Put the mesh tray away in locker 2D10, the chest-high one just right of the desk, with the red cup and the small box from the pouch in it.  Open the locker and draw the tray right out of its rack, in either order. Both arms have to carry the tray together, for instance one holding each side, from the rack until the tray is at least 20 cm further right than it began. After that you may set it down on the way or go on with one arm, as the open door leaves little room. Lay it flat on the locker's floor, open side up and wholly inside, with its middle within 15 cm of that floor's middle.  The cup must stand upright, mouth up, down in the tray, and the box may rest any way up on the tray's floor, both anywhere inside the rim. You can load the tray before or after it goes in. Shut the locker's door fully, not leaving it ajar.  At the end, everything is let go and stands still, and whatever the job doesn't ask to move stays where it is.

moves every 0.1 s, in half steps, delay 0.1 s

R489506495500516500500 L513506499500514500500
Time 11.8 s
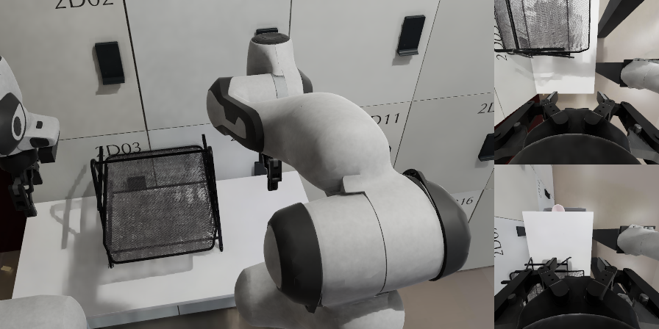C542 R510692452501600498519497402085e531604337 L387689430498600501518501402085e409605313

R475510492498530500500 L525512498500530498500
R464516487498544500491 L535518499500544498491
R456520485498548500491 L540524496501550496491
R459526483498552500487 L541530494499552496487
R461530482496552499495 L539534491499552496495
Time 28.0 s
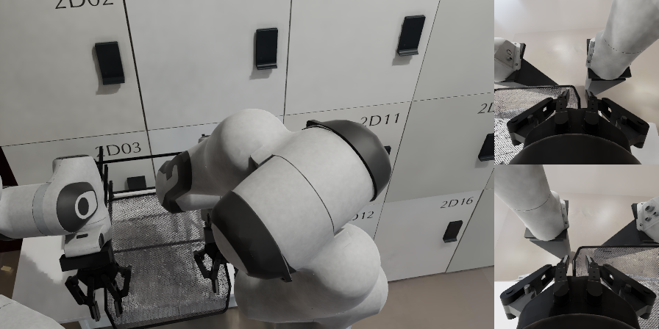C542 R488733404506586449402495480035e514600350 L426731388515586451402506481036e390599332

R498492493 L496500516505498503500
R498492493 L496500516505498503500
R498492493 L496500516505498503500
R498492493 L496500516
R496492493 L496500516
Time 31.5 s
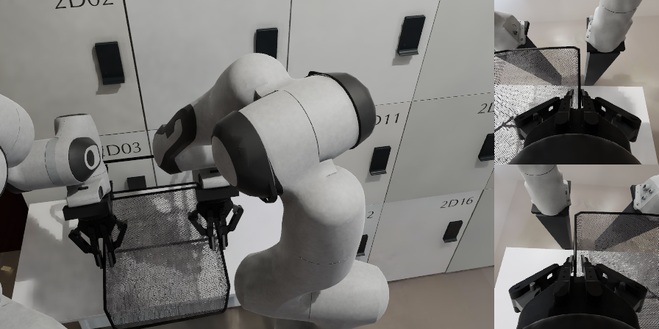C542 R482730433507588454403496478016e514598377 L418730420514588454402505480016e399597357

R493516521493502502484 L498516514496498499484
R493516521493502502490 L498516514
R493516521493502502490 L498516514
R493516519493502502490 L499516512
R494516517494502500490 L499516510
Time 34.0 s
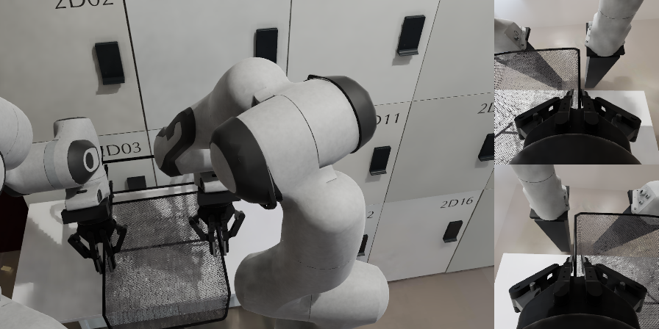C542 R483730427506587451402495479016e513598373 L419730415516586451402507480016e399597355

R518494414 L515494415503498505490
R517496418 L514494419505498505490
R512496437 L510496436505498505490
R510496443 L508496442507498506490
R509496447 L507496450507498506490
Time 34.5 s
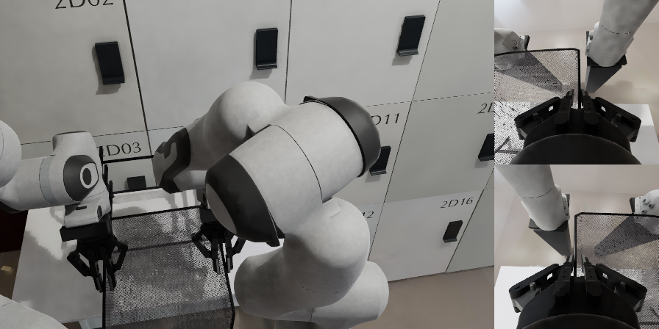C542 R485730416507586450402495479016e513598361 L422730405516585450402507481016e396597347

R509498449 L506496452507498506490
R507498456 L504496460507498506490
R506498460 L503496464507498506490
R505498462 L505496466507498506490
R505498462 L503496466507498506490
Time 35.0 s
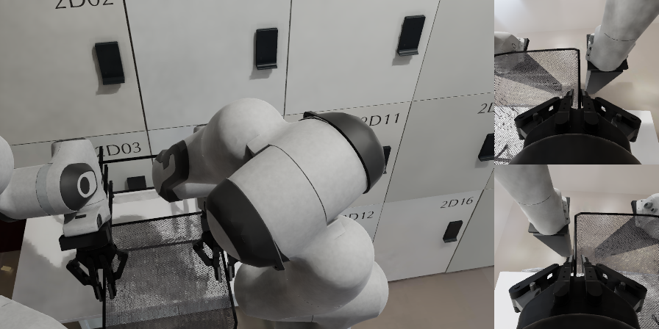C542 R486730410507587451402496479016e513600353 L423730399516585450402507480016e394598341

R506498460 L503498466507498506490
R505498462 L502498468507498506490
R505498464 L504496470507498506490
R505498470 L502496476507498506490
R504498474 L501496480505498505490
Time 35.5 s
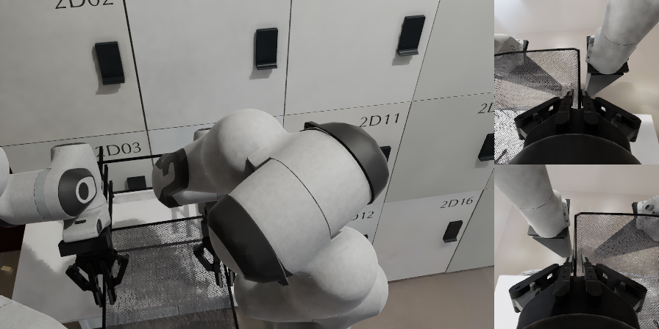C542 R487730407507587451402496479016e513601349 L424730396516585450402507480016e393598338

R503498478 L500498484505498505490
R503498480 L500498485505498505490
R503498480 L500498485505498505490
R503498480 L500498485505498505490
R503498480 L500498485505498505490
R503498480 L500498485505498505490
R502498484 L499498487505498505490
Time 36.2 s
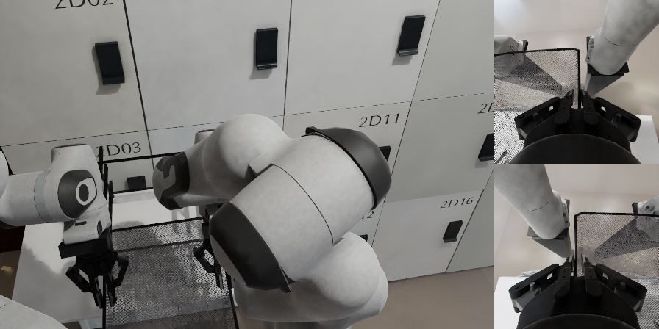C542 R487730406507587451402496479016e514601347 L424730395515586451402507481016e392598336

R501496490 L498498493505498503490
R500496494 L497498497
R499496496 L496500501
R499498496 L495502503
R500500494 L497502505
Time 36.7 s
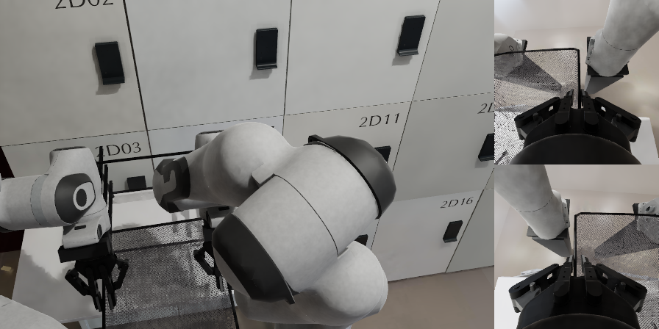C542 R487730405507588452403495478016e515602344 L424729393515587452402506480016e391599332

R501500494 L497502505
R501500494 L497502505
R501500494 L497502505
R501500496 L497502505
R501500496 L497502505
R501500496 L497502505
R501500496 L497502505
R501500496 L497502505
R501500496 L499502506
R503500497 L499502504
R503500497 L499502504
L499502504
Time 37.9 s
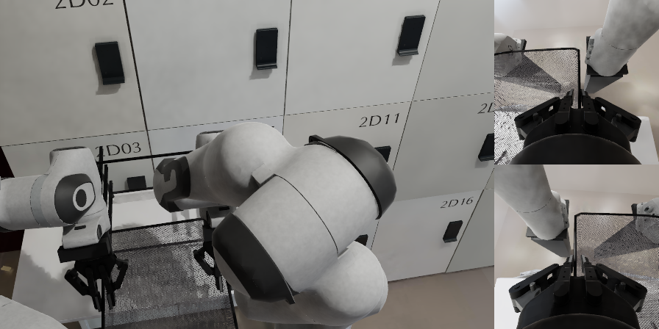C542 R487730405506587452402495479016e515602344 L424729393514587453402505480016e390599332

L499502504
R502494499 L501494504
R504486499 L503488505
R510464501 L507466506
R514444503 L511444507
R520414509 L518410509
R527392515 L526384511
